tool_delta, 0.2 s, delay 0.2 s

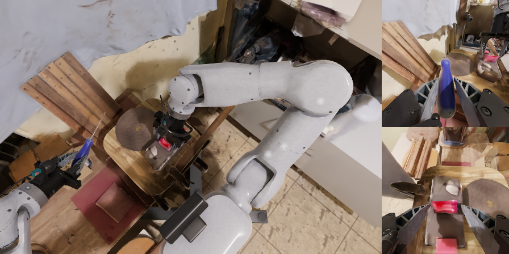R -88 737 201, -35 85 -40, -76 0 66, 64. L -344 675 139, 32 58 75, 92 0 -39, 30. Camera 1038, 0 94 33, 100 0 0

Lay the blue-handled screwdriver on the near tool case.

R502500490500500500503 L505506506496499502470
